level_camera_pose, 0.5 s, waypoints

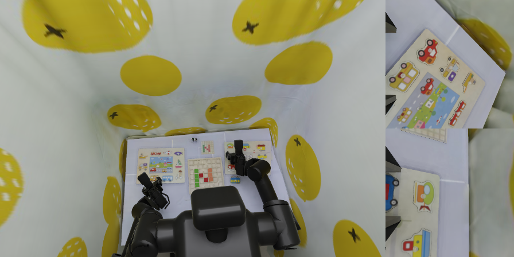R 234 1193 364, -3 81 58, 100 -1 6, 57. L -261 1158 172, -36 82 44, 78 0 63, 79. Camera 1249, -2 91 41, 100 2 0
R559798341497581558600499506057 L435789293464582544578500563079

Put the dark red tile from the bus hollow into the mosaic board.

R558806339501579562600500499034 L435789293464582544578500563080
